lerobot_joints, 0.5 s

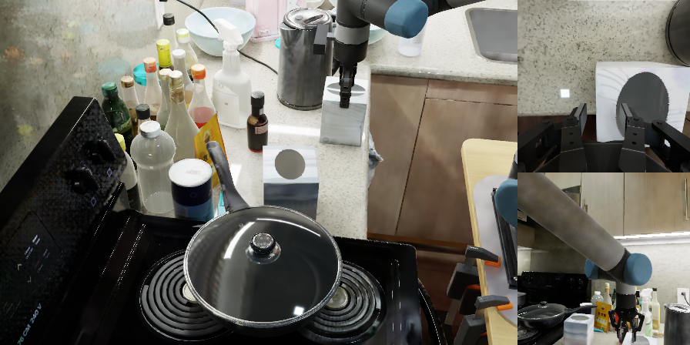R joints -218 -84 115 -121 -92 -38, 458 -202 142, -1 -4 -100, 0 -100 4, 40. Camera 456 949 860, 14 -75 -65, -98 -18 0
{"j1.pos": -218.2, "j2.pos": -84.2, "j3.pos": 114.8, "j4.pos": -121.5, "j5.pos": -92.2, "j6.pos": -38.2, "grip.pos": 47}

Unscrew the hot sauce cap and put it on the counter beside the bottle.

{"j1.pos": -208.8, "j2.pos": -74.8, "j3.pos": 94.1, "j4.pos": -109.8, "j5.pos": -90.6, "j6.pos": -28.8, "grip.pos": 66}
